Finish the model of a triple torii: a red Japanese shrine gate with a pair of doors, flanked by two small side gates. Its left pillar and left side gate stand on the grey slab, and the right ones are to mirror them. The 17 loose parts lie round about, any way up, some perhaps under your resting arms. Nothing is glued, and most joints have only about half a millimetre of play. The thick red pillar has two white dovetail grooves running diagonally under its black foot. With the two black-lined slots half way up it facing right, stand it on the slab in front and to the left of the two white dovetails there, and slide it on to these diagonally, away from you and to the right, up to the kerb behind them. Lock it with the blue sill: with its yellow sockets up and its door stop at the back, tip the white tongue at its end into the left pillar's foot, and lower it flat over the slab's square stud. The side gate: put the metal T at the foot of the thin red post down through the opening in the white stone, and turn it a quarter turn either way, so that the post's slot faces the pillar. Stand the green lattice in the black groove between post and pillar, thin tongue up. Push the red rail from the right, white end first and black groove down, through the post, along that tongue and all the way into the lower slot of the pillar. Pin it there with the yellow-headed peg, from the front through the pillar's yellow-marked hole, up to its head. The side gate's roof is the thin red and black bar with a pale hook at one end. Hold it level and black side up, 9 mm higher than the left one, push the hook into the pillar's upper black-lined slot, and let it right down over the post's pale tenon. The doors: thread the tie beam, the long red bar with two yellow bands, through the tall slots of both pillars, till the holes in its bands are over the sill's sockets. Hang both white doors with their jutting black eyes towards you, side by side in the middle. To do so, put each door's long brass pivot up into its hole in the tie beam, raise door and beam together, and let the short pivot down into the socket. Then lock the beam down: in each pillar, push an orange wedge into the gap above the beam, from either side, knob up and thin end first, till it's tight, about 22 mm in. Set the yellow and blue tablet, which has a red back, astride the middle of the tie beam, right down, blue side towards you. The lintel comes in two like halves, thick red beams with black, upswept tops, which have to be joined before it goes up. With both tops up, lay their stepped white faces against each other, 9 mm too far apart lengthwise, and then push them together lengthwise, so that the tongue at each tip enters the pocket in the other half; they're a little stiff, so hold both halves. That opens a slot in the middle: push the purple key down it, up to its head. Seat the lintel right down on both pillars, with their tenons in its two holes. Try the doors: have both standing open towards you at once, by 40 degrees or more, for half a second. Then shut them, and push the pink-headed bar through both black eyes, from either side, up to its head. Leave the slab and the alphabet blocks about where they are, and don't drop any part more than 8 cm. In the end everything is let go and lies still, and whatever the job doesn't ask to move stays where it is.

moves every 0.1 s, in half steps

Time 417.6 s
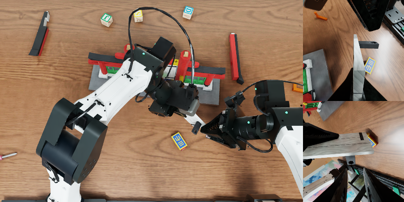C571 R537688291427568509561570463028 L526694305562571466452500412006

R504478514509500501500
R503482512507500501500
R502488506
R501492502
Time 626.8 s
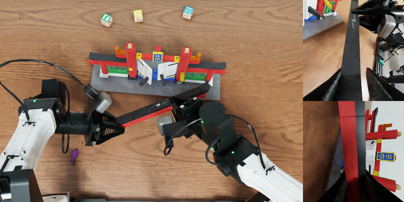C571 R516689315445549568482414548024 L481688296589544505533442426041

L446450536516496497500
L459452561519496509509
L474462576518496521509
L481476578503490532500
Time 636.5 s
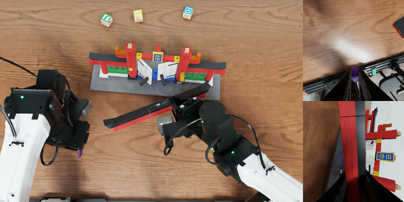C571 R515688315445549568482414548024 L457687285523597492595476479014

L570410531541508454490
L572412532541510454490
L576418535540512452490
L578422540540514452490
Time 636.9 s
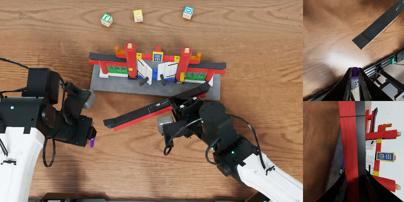C571 R515688315445549568482414548024 L465678290542590508588462472014

L580430540539518453490
L584434538539520453490
L586442537536522452490
L585454531530522452490
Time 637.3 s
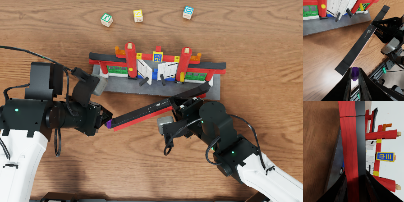C571 R515688315445549568482414548024 L477671300561576523575454453014

L586470528523524453490
L585480531520524455490
L585490531516526456490
L582498528513528460490
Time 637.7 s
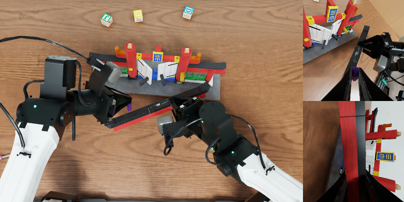C571 R515688315445549568482414548024 L489669310577557527559451435014

L558496508503522471490
L552498504500520474490
L551494513508520473490
L543496508504518479490
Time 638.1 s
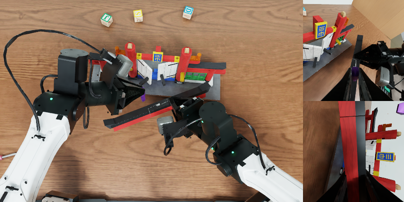C571 R515688315445549568482414548024 L496670315586545524547450427014

L539506499497518482490
L538500501502516484490
L534500498503514486490
L527506491499512487490
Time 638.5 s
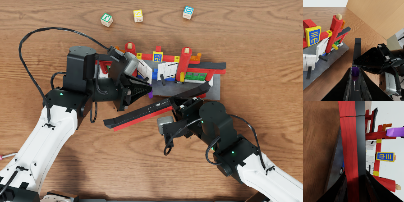C571 R515688315445549568482414548024 L501672318590539521540450423014

L523508488498512490490
L521510489496510491490
L521508489499510492490
L518506486499508492490
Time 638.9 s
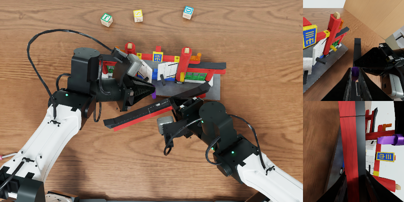C571 R515688315445549568482414548024 L503674318591537519536450421014

L515508485497508493490
L515510485496508495490
L513506486496508495490
L512500486498506494490
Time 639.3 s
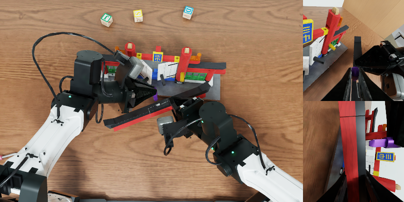C571 R515688315445549568482414548024 L504677318592536518535450421014

L511494489498506494490
L508494488496506495490
L509492490498506496490
L509492490498506496490
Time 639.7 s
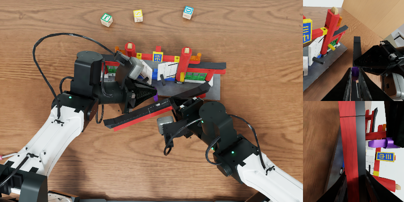C571 R515688315445549568482414548024 L504677317592535517534449421014

L507494491
L504494494
L503496497
L502496499
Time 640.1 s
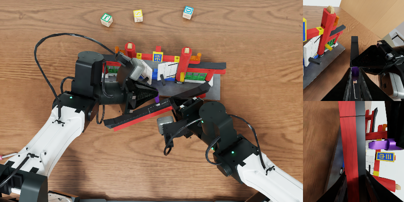C571 R515688315445549568482414548024 L505676316593534515532448421014

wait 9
L502502499
L503506497
L502510495
L501516491
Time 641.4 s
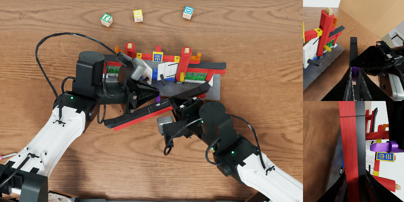C571 R515688315445549568482414548024 L506676316593533515531449420014

L500520489
L500520489
L497516493
L496516495
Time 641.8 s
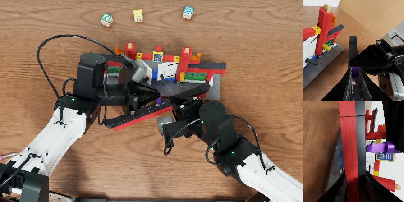C571 R515688315445549568482414548024 L506677315593533514530449420014

L496514495
L496514495
L496514495
L497510497
L497508499
